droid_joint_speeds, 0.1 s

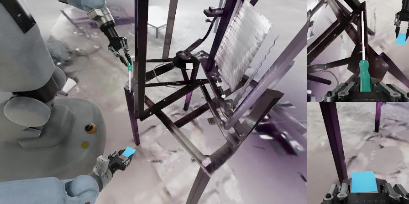R joints -60 41 -11 78 24 10 -28, 361 -175 280, 40 70 -60, 85 -52 -3, 45. L joints 35 -23 7 -133 -5 36 42, 391 94 608, 44 -51 -74, -87 -1 -50, 18. Camera 461 -521 1026, 5 67 -74, 100 -7 0

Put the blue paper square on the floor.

[-0.02, 0.09, -0.04, -0.01, -0.02, -0.14, 0.10, 0.67, -0.25, -0.32, 0.19, 0.18, 0.15, 0.21, 0.24, 1.00]
